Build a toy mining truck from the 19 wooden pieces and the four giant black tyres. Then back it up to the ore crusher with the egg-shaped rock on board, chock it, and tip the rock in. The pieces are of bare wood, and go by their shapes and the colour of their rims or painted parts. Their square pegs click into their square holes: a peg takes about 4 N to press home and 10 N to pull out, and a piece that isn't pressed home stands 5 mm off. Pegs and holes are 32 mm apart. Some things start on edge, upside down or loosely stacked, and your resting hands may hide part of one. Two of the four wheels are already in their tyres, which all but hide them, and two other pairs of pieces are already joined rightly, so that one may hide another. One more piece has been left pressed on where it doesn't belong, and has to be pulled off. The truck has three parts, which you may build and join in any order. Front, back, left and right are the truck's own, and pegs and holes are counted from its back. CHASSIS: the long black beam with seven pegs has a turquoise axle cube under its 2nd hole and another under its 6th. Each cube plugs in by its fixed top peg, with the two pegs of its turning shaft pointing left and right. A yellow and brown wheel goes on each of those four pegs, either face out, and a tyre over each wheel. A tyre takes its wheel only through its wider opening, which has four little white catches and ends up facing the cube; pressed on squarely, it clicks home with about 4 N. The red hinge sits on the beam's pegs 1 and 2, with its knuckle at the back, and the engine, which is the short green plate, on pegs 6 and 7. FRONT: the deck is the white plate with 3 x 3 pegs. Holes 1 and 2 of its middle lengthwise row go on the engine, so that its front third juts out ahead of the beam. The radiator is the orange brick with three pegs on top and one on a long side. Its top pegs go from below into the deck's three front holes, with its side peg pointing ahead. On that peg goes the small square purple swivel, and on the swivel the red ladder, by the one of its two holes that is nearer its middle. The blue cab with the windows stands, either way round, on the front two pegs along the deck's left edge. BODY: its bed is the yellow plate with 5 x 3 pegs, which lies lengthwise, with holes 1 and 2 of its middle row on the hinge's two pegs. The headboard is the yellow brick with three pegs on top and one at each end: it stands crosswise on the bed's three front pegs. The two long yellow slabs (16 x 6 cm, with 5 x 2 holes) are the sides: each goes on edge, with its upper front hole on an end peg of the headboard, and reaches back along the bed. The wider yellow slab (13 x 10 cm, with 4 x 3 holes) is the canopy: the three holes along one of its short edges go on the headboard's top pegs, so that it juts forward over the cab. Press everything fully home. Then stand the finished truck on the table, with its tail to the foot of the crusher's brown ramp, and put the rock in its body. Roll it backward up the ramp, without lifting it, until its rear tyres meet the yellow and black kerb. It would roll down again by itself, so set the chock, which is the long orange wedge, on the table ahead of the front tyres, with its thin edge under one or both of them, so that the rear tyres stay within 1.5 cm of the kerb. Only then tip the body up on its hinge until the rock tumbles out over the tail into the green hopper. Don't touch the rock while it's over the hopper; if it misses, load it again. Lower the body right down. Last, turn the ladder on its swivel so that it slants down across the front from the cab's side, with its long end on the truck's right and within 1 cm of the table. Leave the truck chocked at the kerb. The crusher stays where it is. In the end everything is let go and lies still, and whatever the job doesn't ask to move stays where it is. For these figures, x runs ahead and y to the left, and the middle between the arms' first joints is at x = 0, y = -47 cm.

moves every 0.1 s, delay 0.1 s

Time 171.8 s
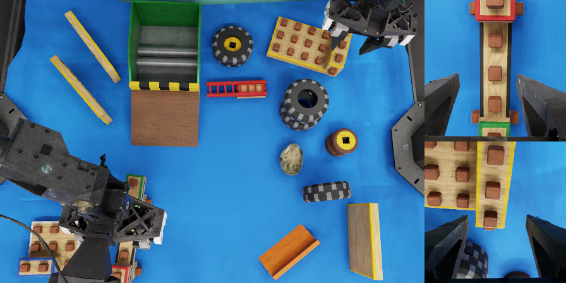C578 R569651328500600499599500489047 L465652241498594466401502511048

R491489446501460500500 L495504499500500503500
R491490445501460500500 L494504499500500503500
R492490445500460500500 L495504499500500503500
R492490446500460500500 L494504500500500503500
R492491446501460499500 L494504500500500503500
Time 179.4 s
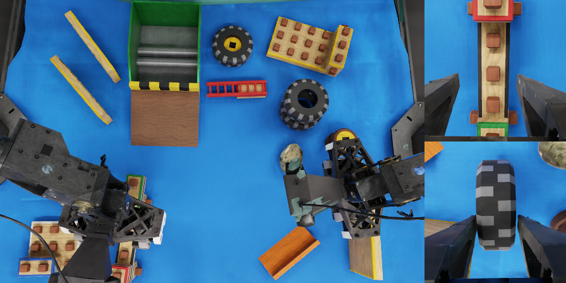C578 R557653260500600500489500599031 L464652241497594466401501511048

L497504499
L497502500
L499501500
L498502500
L498502500
L498502500
L499502500
L498501500
L498502500
L498501499
L498501500
L498501500
L498502500
L498501500
L498502500
L498502500
hold
L498502500
R495484499497499499490 L498502500
R491468499495498497490 L498502500
R476473497483494493490 L498502500
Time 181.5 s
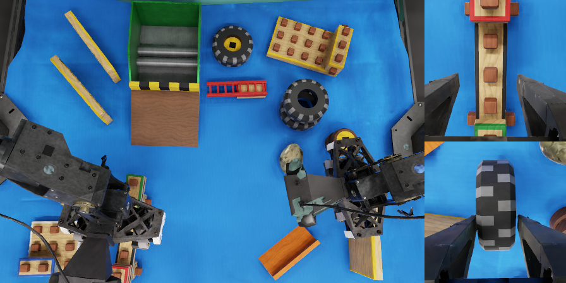C578 R557650260504600498487502599031 L464653240496594466401499511048

R464487496472490489490 L498502500
R456499496465490486490 L498502499
R453502494462491487490 L498502500
R453503492461491488490 L498501500
R454503493460491489490
